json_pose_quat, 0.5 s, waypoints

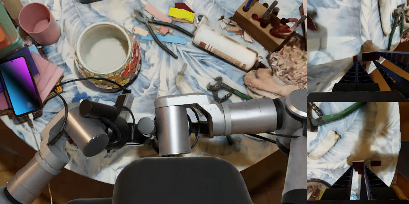R 223 -49 44, 1 -11 -99, -100 4 -2, 33. L 212 12 21, 0 -54 -84, 1 -84 54, 3. Camera 145 3 1107, 16 0 -99, -2 -100 0
{"right": {"position": [0.223, -0.049, 0.044], "rotation": [0.033, 0.692, -0.720, 0.045], "gripper": 0.033}, "left": {"position": [0.212, 0.012, 0.021], "rotation": [0.281, 0.960, 0.003, -0.003], "gripper": 0.003}}

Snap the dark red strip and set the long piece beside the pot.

{"right": {"position": [0.300, -0.047, 0.046], "rotation": [-0.018, 0.665, -0.747, 0.001], "gripper": 0.000}, "left": {"position": [0.214, 0.038, 0.055], "rotation": [0.283, 0.959, 0.000, -0.001], "gripper": 0.021}}
